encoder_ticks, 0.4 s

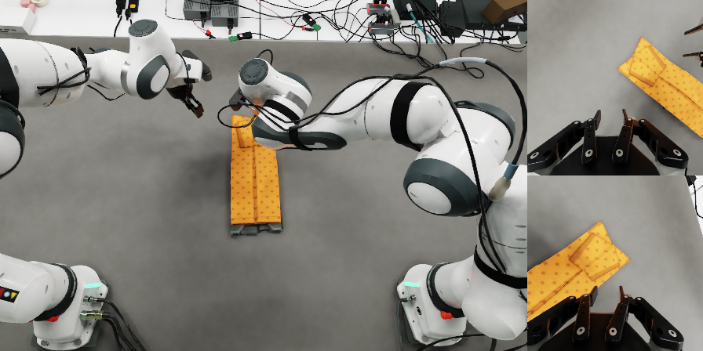R joints 44 39 1 -90 -21 128 8, 521 -50 111, 21 -16 -96, 76 -59 26, 49. L joints -15 25 -12 -112 -4 142 24, 562 206 124, 2 -18 -98, -74 -67 11, 49. Camera -49 4 1023, 39 -3 -92, -1 -100 3
2552,2489,2063,1022,1808,3502,2137,49,1873,2332,1907,777,1997,3660,2323,49

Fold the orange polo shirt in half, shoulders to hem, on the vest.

2376,2473,2164,953,1896,3640,1787,49,1924,2416,1843,845,1997,3693,2569,49
